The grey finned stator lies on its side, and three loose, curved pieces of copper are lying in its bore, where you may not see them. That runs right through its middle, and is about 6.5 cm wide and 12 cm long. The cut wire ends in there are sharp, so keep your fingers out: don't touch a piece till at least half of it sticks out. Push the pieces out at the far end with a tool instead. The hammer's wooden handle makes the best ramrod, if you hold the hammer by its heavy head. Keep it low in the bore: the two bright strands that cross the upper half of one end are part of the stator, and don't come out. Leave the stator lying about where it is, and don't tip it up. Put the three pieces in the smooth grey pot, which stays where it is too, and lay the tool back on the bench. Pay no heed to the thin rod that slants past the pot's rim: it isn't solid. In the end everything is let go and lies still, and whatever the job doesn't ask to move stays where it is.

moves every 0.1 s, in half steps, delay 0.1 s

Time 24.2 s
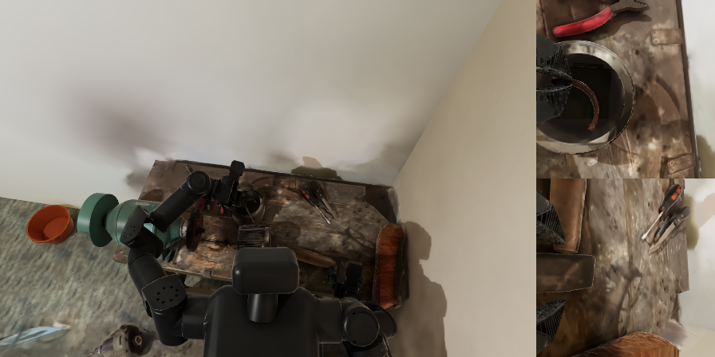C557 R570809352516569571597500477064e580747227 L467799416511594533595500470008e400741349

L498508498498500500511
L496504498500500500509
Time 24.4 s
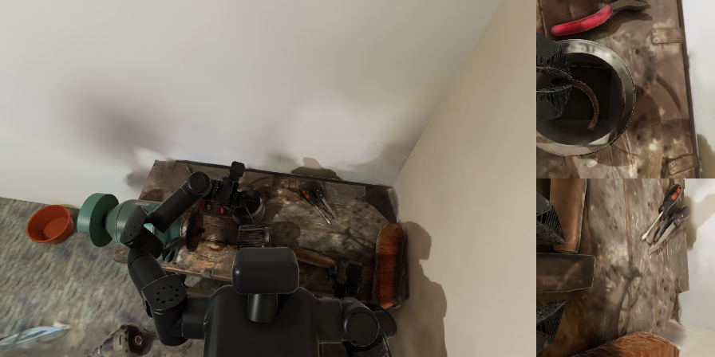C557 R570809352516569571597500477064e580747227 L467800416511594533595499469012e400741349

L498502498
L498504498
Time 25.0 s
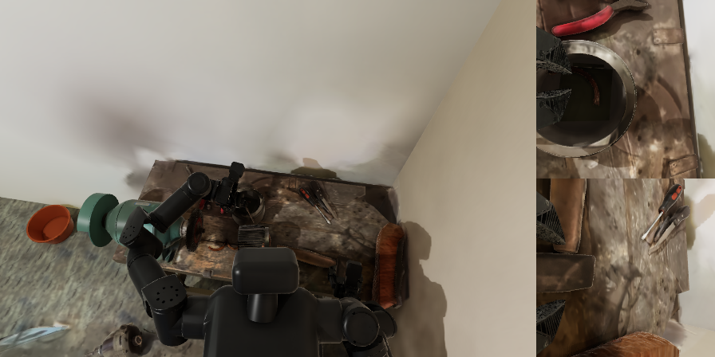C557 R570809352516569571597500477064e580747227 L467800415511594532595499469018e399741349

L477450452508502501500e441468469
L465458427518502500500e412470438
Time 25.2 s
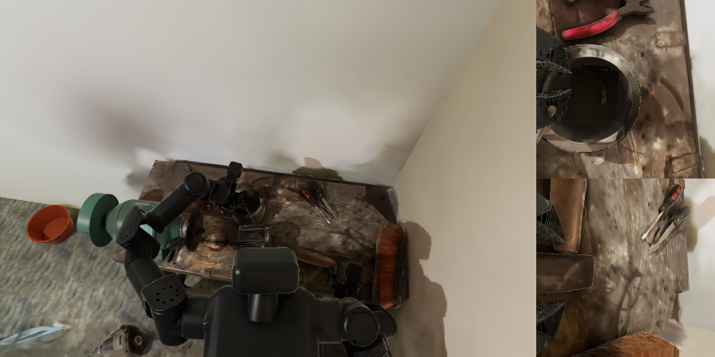C557 R570809352516569571597500477064e580747227 L465795412511594533595499470018e396739347

L454478394520504502505
L455490378522506500505
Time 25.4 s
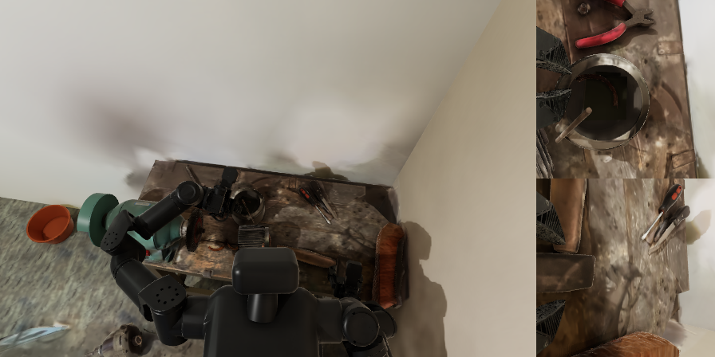C557 R570809352516569571597500477064e580747227 L461791404511591540595502470019e386736339

L464512373522508498510
L472530372522510496508
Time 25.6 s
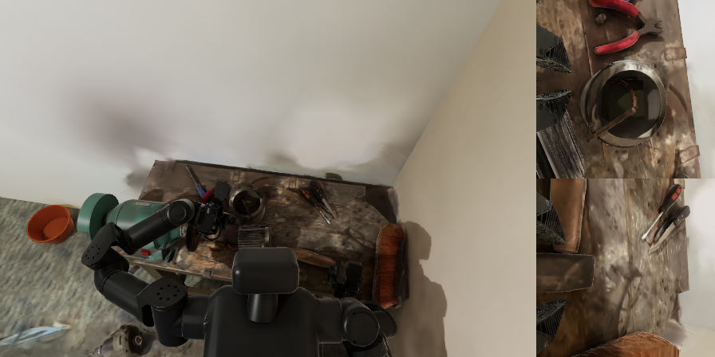C557 R570809352516569571597500477064e580747227 L457790393512587548595504468023e377734328

L475562382517514492509
L470586394513518489506
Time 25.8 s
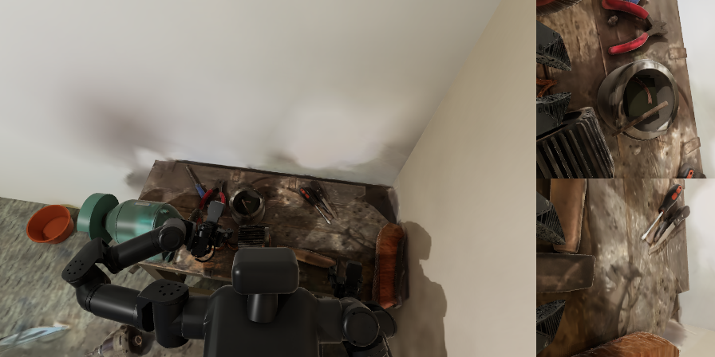C557 R570809352516569571597500477064e580747227 L454793383516581556594505465028e369729314

L468586415503516490505
L470576432497512490500
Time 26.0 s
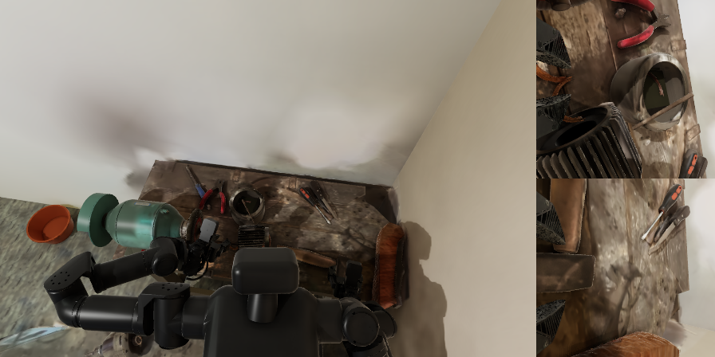C557 R570809352516569571597500477064e580747227 L451803373525577559591502458032e364720301

L481542468497506494500
L486522479
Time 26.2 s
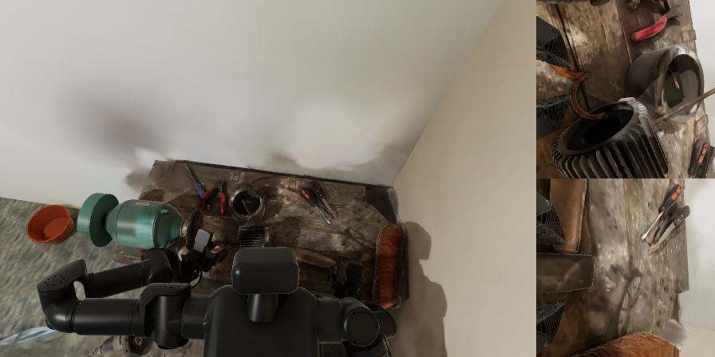C557 R570809352516569571597500477064e580747227 L449806370529576559590500455034e363717298

L500502496
hold
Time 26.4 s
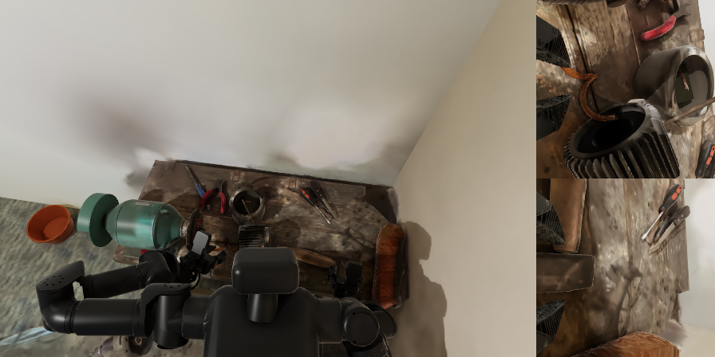C557 R570809352516569571597500477064e580747227 L448808369529576558590500455034e363716297

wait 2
L505522516494496503500
L511544533490490503500
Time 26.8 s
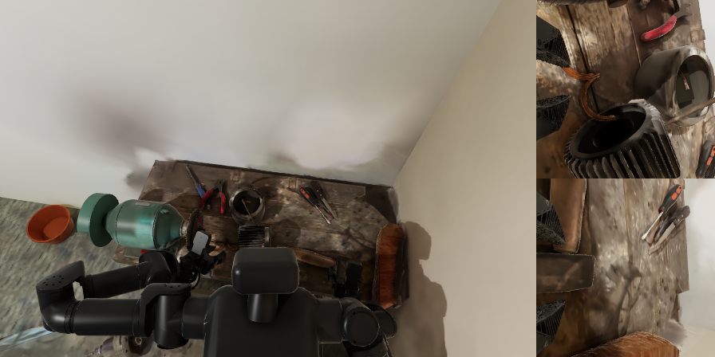C557 R570809352516569571597500477064e580747227 L448809369528577557590500456034e364717298

L510548547496492502500
L502552544
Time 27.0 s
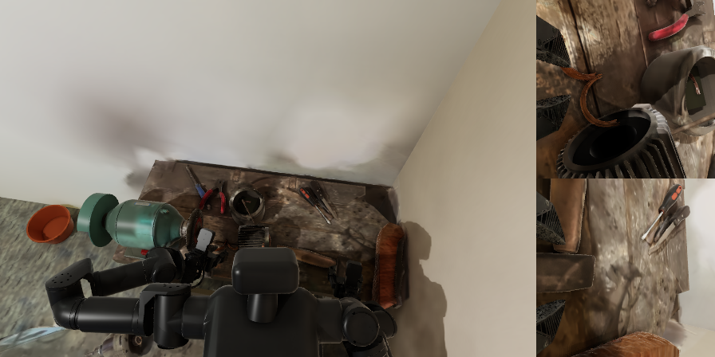C557 R570809352516569571597500477064e580747227 L450815373525580555591499459034e365726302

L497542528
L497532508
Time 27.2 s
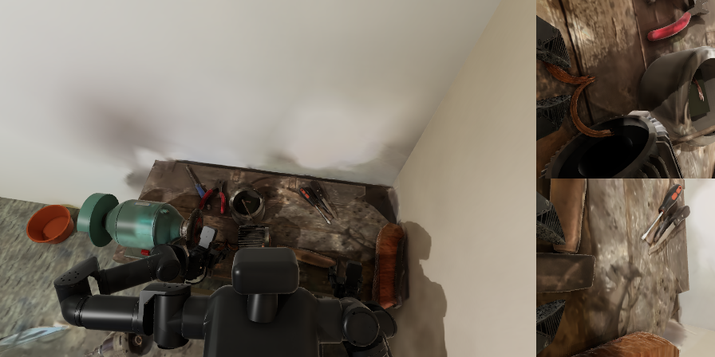C557 R570809352516569571597500477064e580747227 L450819376525579556591500460034e366729304

L498516500498500500466
L500506500500500500466
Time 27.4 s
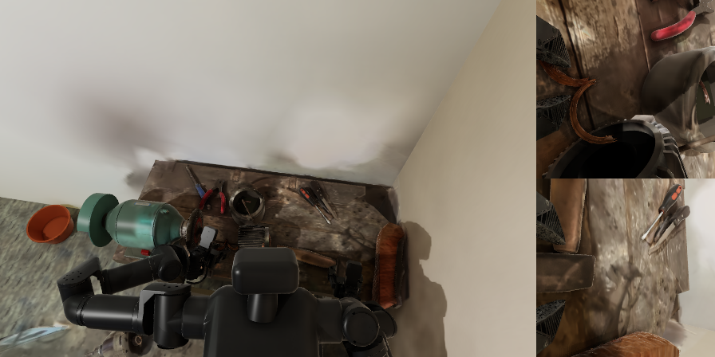C557 R570809352516569571597500477064e580747227 L449822377524580555592500460025e366731305

L500502502500500500476
L500502500500500500489
